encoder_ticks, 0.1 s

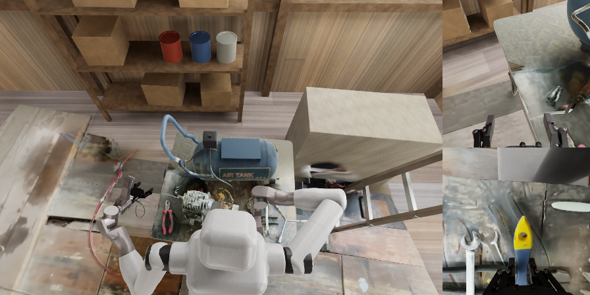R joints 84 43 -121 -114 -12 -20 64, 212 -148 33, -26 0 -97, 1 100 0, 19. L joints 21 23 -46 -113 4 36 -71, 370 434 162, 75 -32 -57, -40 -92 -1, 70. Camera -89 12 1370, 51 2 -86, 2 -100 -1
3007,2541,669,753,1908,1825,2775,19,2289,2306,1525,765,2092,2453,1244,70

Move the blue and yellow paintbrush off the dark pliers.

3049,2601,671,686,1918,1855,2806,0,2289,2306,1525,765,2092,2453,1244,70
